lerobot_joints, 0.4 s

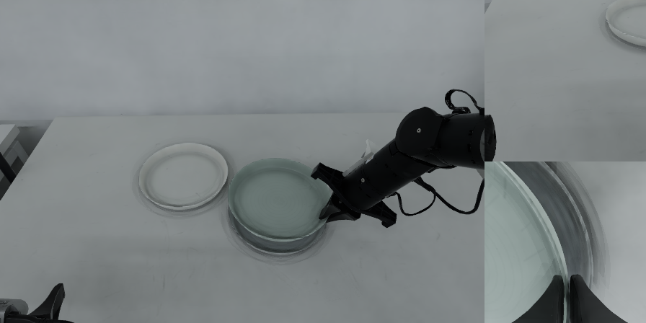R joints 18 102 -61 30 40 22, 333 -120 58, 17 37 -91, -39 -82 -41, 2. L joints -2 -1 1 2 26 -1, 171 306 111, 92 4 -38, 1 -100 -8, 88. Camera 0 26 510, 71 0 -70, 0 -100 0
{"right_j1.pos": 18.1, "right_j2.pos": 102.1, "right_j3.pos": -60.5, "right_j4.pos": 29.6, "right_j5.pos": 39.6, "right_j6.pos": 21.7, "right_grip.pos": 2, "left_j1.pos": -1.7, "left_j2.pos": -1.4, "left_j3.pos": 1.4, "left_j4.pos": 2.4, "left_j5.pos": 25.9, "left_j6.pos": -0.9, "left_grip.pos": 100}

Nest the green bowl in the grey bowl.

{"right_j1.pos": 18.1, "right_j2.pos": 102.3, "right_j3.pos": -60.7, "right_j4.pos": 29.4, "right_j5.pos": 40.2, "right_j6.pos": 22.0, "right_grip.pos": 0, "left_j1.pos": -1.7, "left_j2.pos": -1.4, "left_j3.pos": 1.4, "left_j4.pos": 2.4, "left_j5.pos": 25.9, "left_j6.pos": -0.9, "left_grip.pos": 100}
